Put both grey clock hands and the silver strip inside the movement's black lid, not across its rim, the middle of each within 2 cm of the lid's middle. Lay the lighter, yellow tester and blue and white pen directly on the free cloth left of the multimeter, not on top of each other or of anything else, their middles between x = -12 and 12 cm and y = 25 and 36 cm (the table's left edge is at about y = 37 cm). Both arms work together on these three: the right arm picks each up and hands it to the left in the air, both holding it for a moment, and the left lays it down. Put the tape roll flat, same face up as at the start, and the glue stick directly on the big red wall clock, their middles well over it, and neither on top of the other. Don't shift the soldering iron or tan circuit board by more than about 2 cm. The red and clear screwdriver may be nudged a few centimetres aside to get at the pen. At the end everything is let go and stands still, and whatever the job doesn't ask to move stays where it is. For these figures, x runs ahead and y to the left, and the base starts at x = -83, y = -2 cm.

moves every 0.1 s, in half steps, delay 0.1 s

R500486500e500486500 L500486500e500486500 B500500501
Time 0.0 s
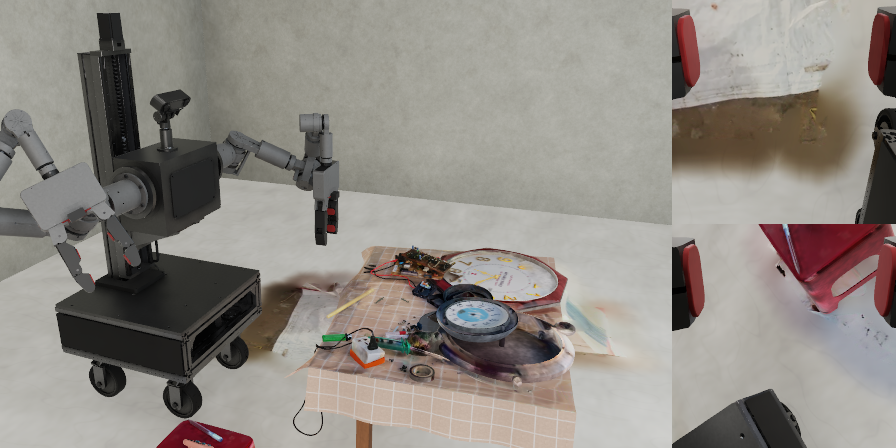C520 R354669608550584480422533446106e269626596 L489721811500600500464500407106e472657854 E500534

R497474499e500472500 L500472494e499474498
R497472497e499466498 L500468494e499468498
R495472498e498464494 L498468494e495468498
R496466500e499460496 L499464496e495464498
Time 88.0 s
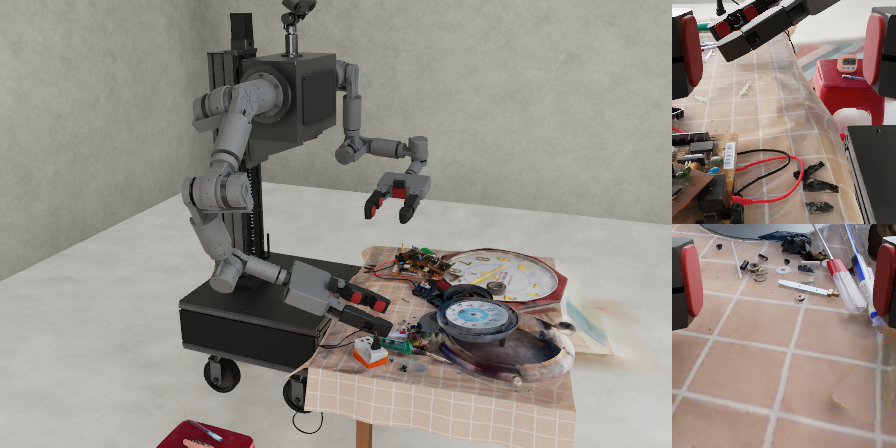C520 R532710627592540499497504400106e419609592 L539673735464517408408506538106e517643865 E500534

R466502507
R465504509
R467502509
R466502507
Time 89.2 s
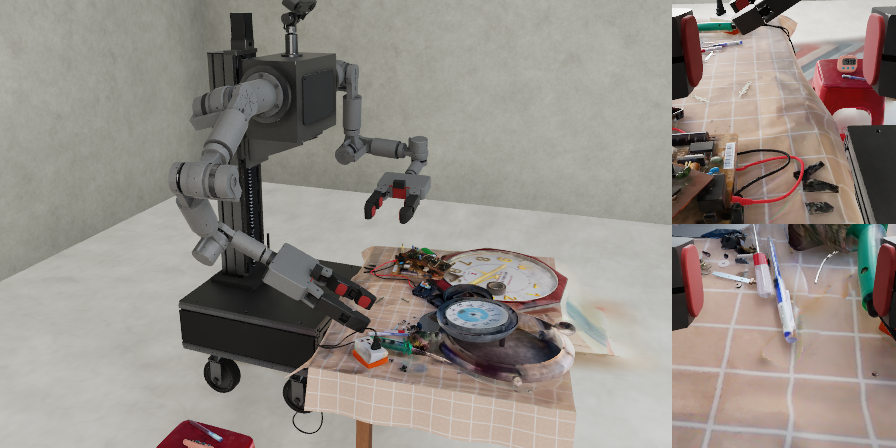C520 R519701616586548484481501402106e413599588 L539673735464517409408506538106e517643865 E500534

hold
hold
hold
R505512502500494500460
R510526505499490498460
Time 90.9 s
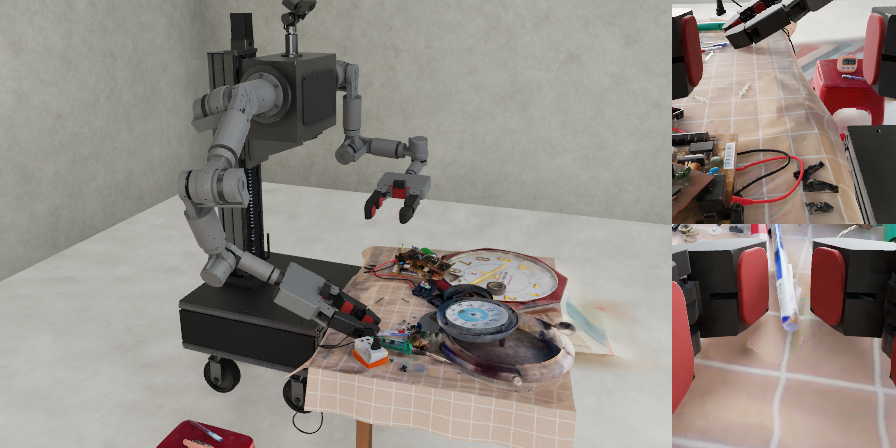C520 R525713615588547490490499401015e417604589 L539673735464517409408506538106e517643865 E500534

R500506500
R500504500
hold
R500502500
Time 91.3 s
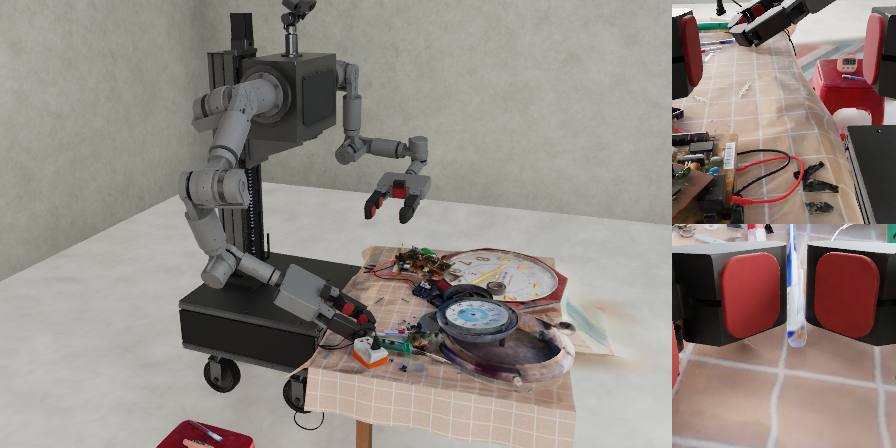C520 R525714615588547490489499401002e418605590 L539673735464517409408506538106e517643865 E500534

hold
hold
R494482500
R487464501
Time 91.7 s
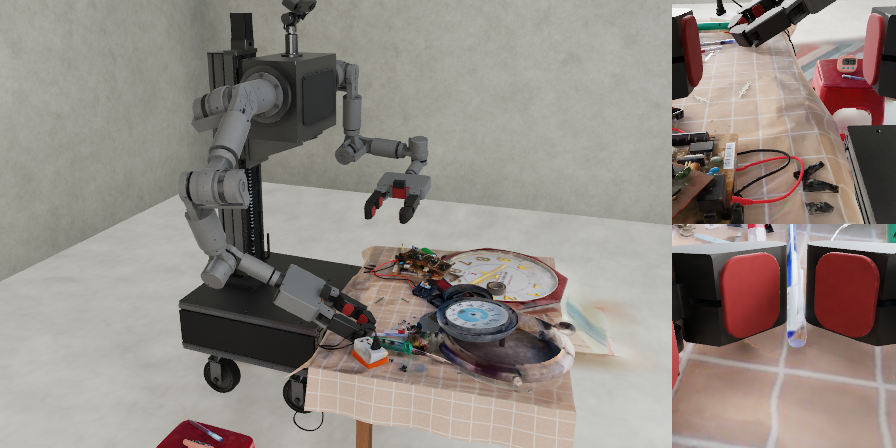C520 R525714615588547490489499401002e418605590 L539673735464517409408506538106e517643865 E500534

R488450502
R487444499
R489442498
R489440498
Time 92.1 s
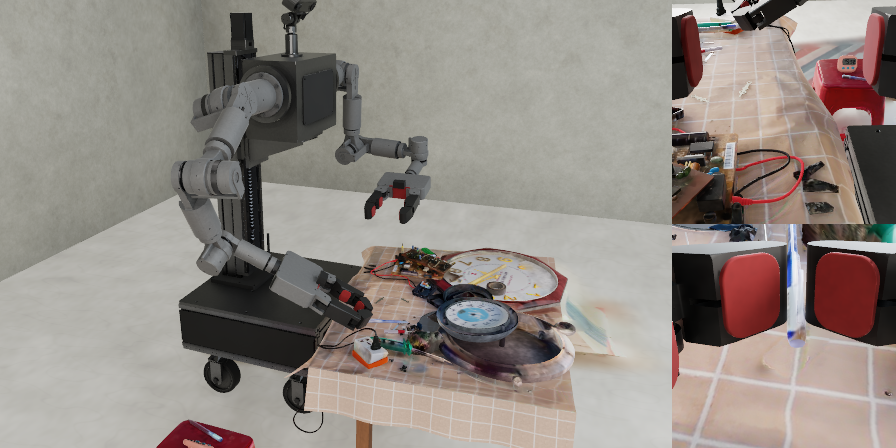C520 R523703617588547491490500401002e415598587 L539673735464517409408506538106e517643865 E500534

R493464498
R499494496e507496497
Re510502498
hold
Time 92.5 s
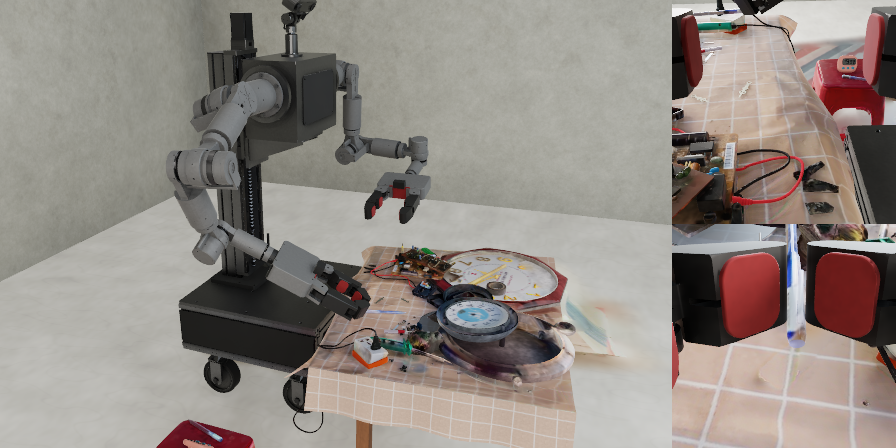C520 R521697616587548491490500401002e414592585 L539673735464517409408506538106e517643865 E500534

hold
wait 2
R498490529500488500499
R498480556500474500499
R500470584500460500499
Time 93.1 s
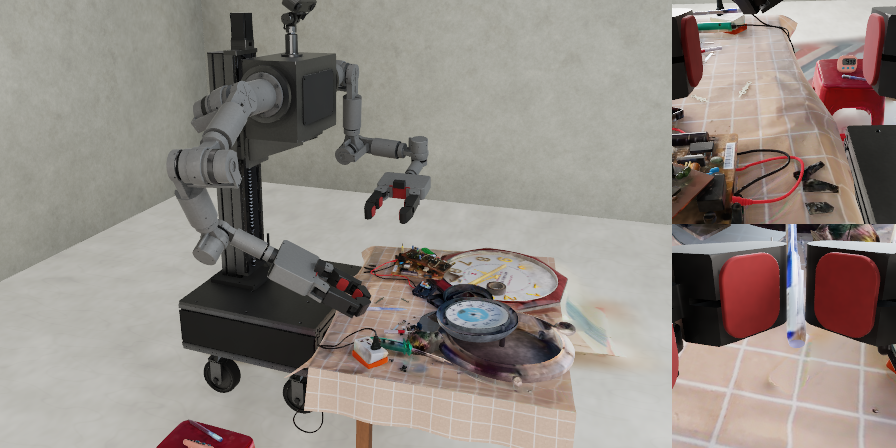C520 R522696620588547496495499400002e414590584 L539673735464517409408506538106e517643865 E500534

R501466603500450500499
R503462608497446499499
R499464612498446501499
R501464607498448501499
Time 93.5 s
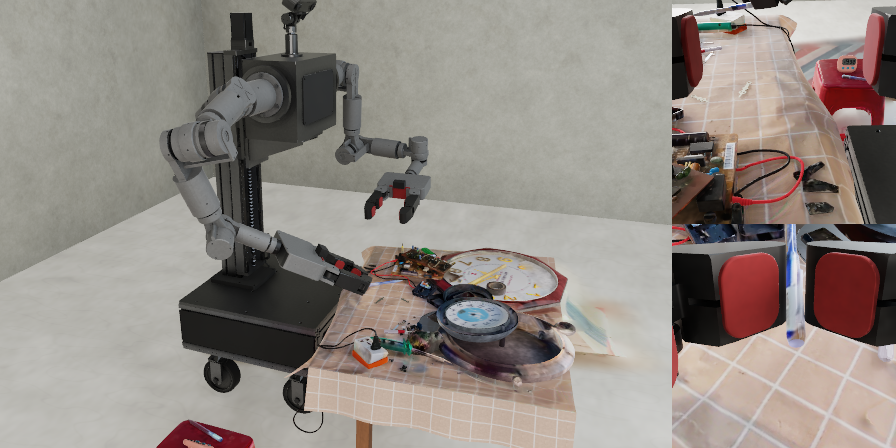C520 R522689639585547524526500404002e412578582 L539673735463517409408506538106e518643865 E500534

R499466608497448499499e543460490
R501462607497446497499e575462488
R504460608499446498499
R506462607499446498499
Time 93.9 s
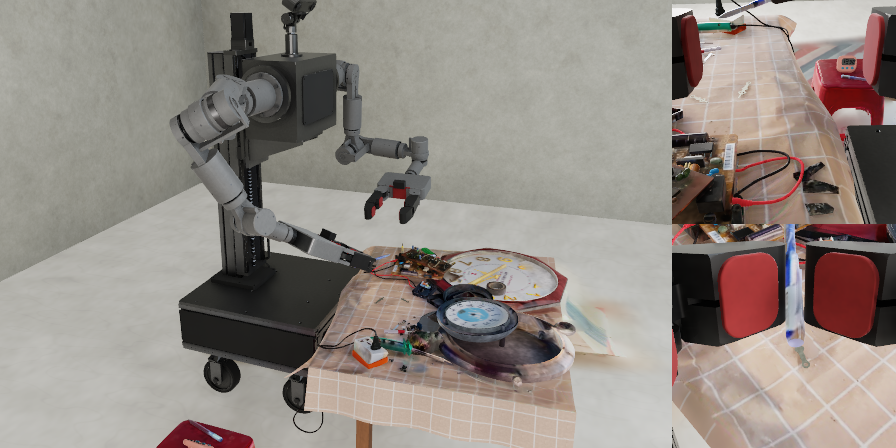C520 R520682664567548557564500423002e423568580 L539673735463517409408506538106e518643865 E500534

R504462608499446498499
R499470586497458499499
R498478567497468499499
R499490535500484500499
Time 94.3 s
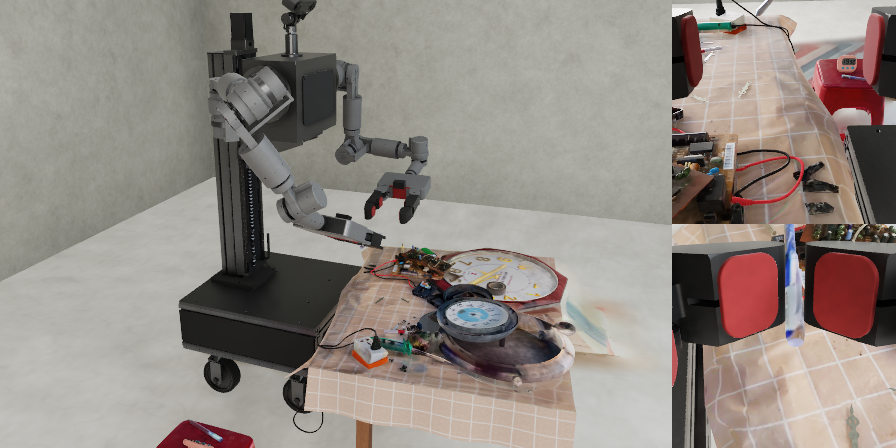C520 R521675683547548574585499447002e445561582 L539673735463517409408506538106e518643865 E500534

R499496509
hold
hold
hold
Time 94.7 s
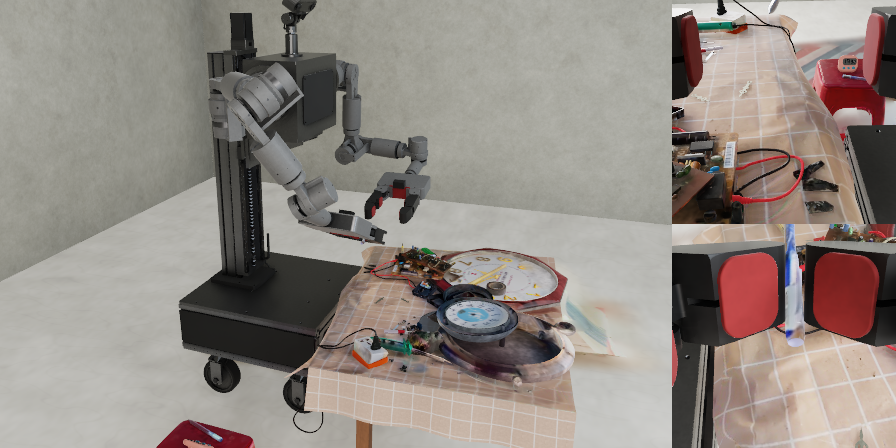C520 R522673688541548578589499454002e451559584 L539673735464517408408506538106e517643865 E500534

hold
L492496467504502499500
L484492436509502496500
L476484404513504495500
L473484386515506494500
L473488390512504493493
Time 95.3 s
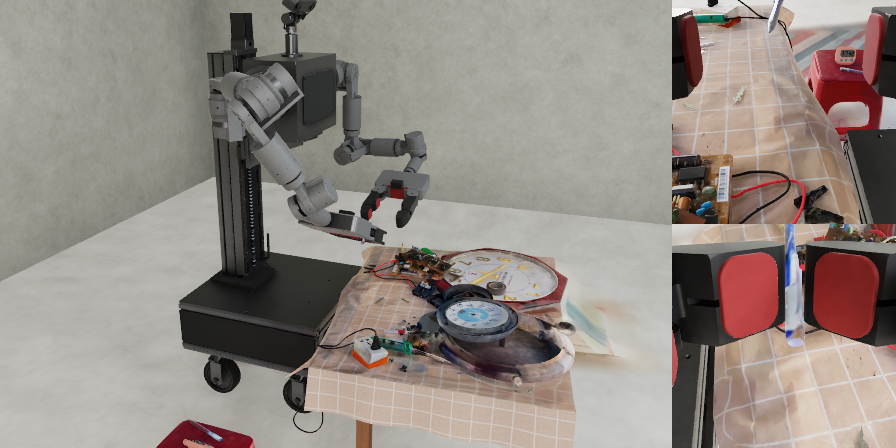C520 R521674688541548578589499454002e451559584 L536672724462524410408504540106e518644860 E500534

L475498407509502496493
L476508426504502499481
L479516440501500497488
L482516453500500500495
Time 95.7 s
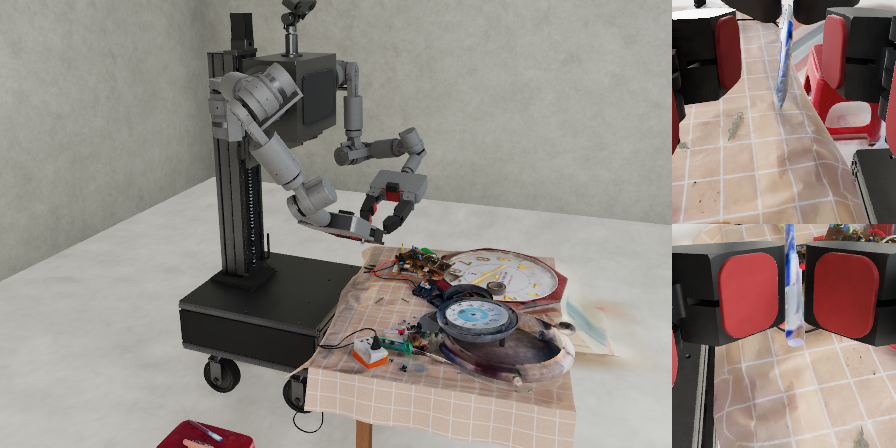C520 R521674687541548578589499454002e451559584 L529671701461531413410504543070e522645845 E500534

L485512463500500500469
L491506478500500500485
L495504487500500500467
L497502493500500500474
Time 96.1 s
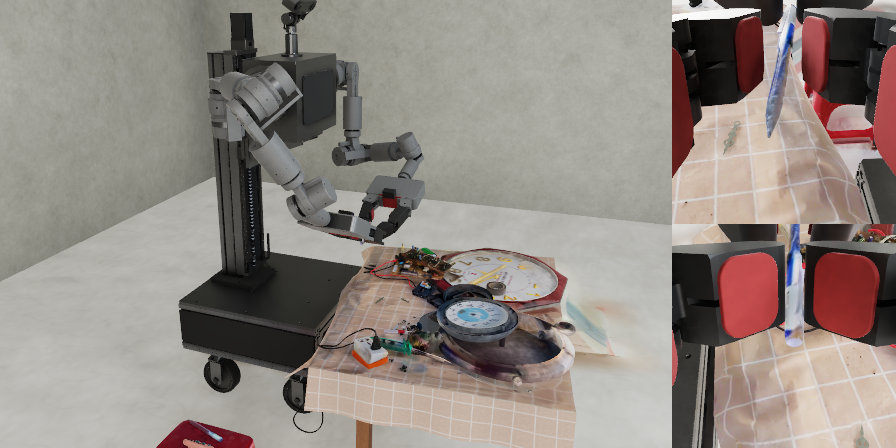C520 R521674687541548578589499453002e450559584 L526674695460531413410504543026e521645840 E500534

L499502492500500500482
L498504490
L498504488
L496504491
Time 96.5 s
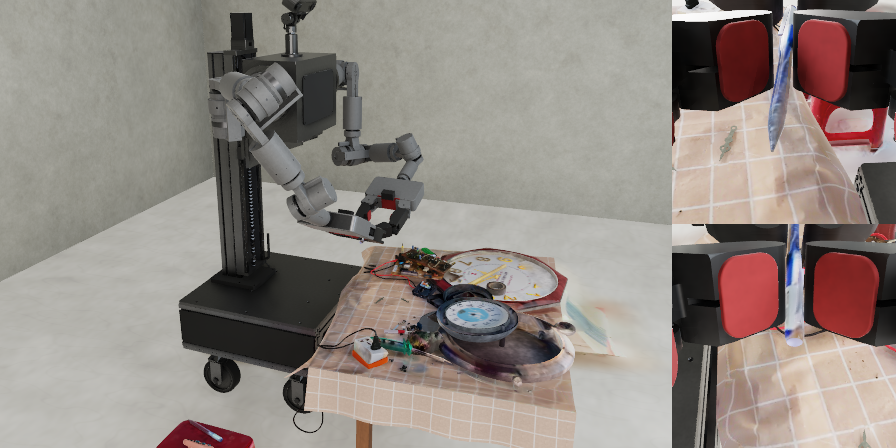C520 R521673688541547578589499454002e450559584 L525674693460530414410503543003e521645839 E500534

L497504493e507498506
L499502496e510498509
hold
hold
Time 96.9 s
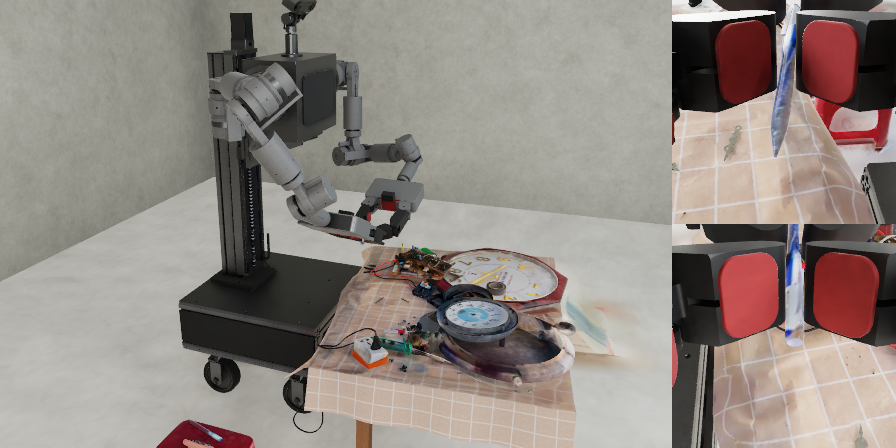C520 R521674687541548578589499454002e450559584 L525675691461531413410504543002e522645839 E500534

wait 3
R496496491500500500540
R493494481500500500540
R489488472500500500540 L511500528
R488484464500500500540 L520500557
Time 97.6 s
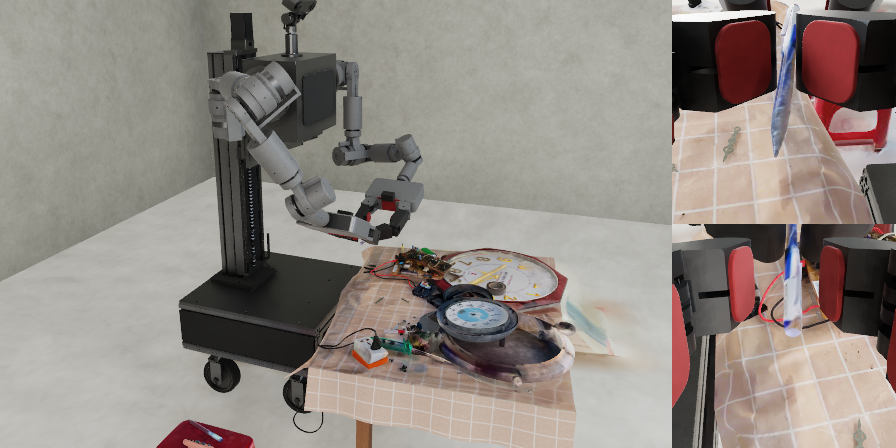C520 R520673685541548577588499453048e449558583 L525675692460531414410504543002e522645840 E500534

R483480451500500500540 L523504575
R478476444500500500530 L521506582500498500498
R501482452501510497517 L519516598500488500498
R524488463503520497505 L519522609500478500498
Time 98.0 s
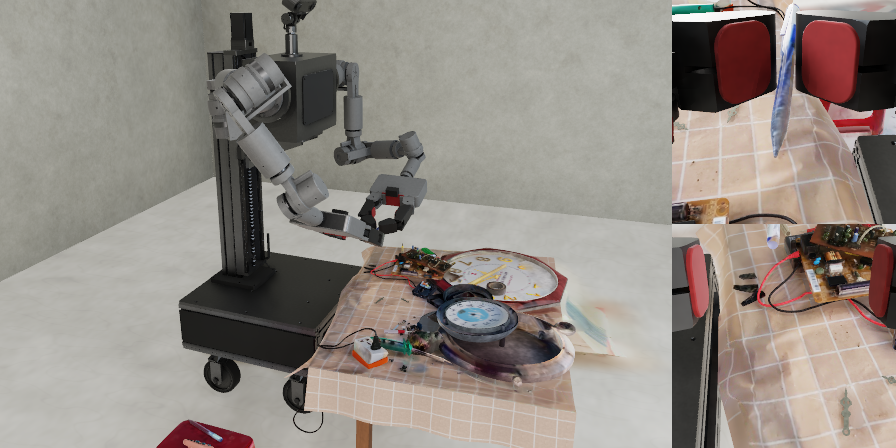C520 R517668674542548577588499452105e442554582 L531675708463531412409505540002e520645852 E500534

R541488452507530495500 L517528616500476500498
R553486438509538494500 L516530618500476500498
R554488436507540495500 L516530618501478502498
R552488437507540495500 L515528616501478502498
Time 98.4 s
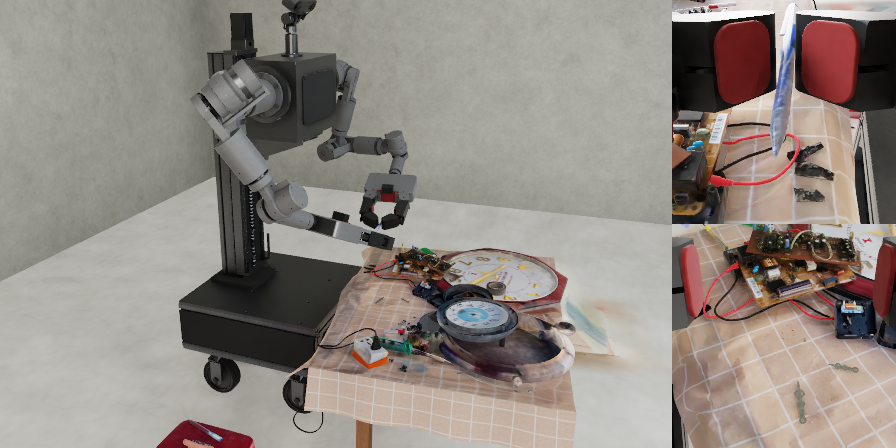C520 R526666663560543567575500433106e430557580 L535681733478531407403505525002e500643872 E500534

R542492449507532497500 L514534613500476500498
R528494463506522498500 L513542611500474500498
R514498482502512499500 L514556578500482500498
R504500494 L506568547501492502498
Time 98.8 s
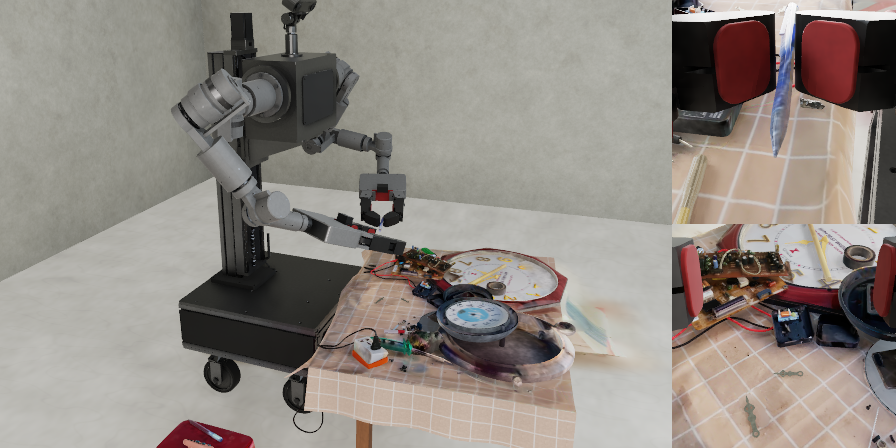C520 R534664654574538555559501420106e421561580 L539690756494531405400505508002e483636882 E500534

L504574516
L502574493
L503564492
L502550493
